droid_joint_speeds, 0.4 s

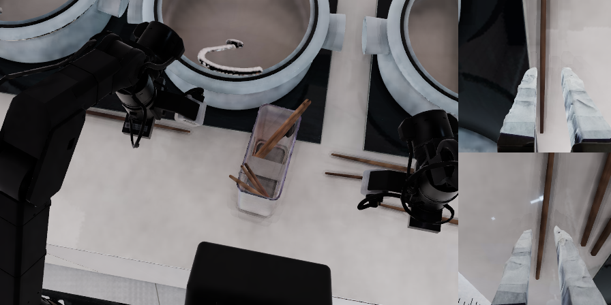R joints 18 109 -75 51 -10 -70, 298 -267 47, 0 -15 -99, 100 -4 1, 23. L joints -18 120 -94 53 2 73, 368 220 48, 7 -1 -100, -100 2 -7, 23. Camera 58 16 884, 31 6 -95, 19 -98 0

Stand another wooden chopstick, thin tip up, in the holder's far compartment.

[-0.01, 0.02, 0.01, -0.01, -0.02, -0.01, 0.76, 0.00, 0.01, 0.03, -0.02, 0.01, 0.01, 0.76]
